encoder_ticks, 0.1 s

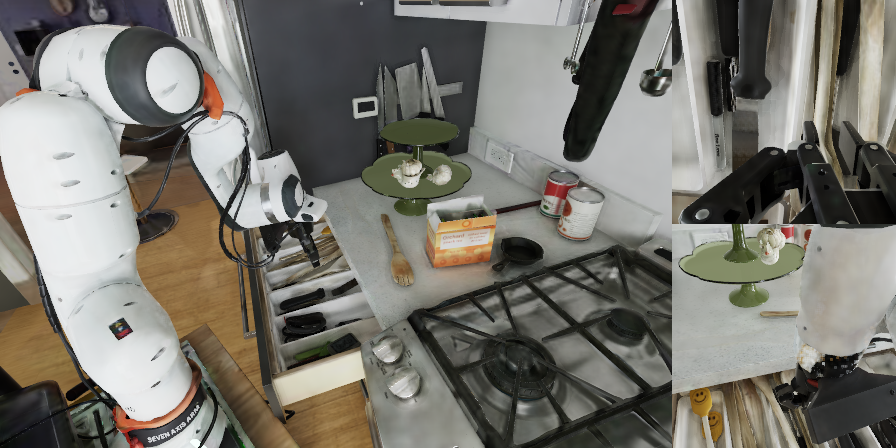R joints 6 11 15 -144 -28 160 66, 453 179 -55, 13 -6 -99, 36 93 -1, 23. Camera 51 -484 584, 50 66 -56, 75 -65 -11
2112,2169,2220,412,1728,3863,2804,23

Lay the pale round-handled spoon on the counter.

2136,2230,2181,435,1658,3904,2879,22
